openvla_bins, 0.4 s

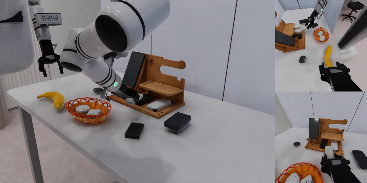R -25 23 781, 34 35 87, 90 15 -41, 38. L -347 -79 924, 26 97 1, -79 22 -57, 61. Camera 371, 0 -94 -35

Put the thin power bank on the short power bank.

131 144 87 128 104 120 115 128 128 128 128 128 128 255
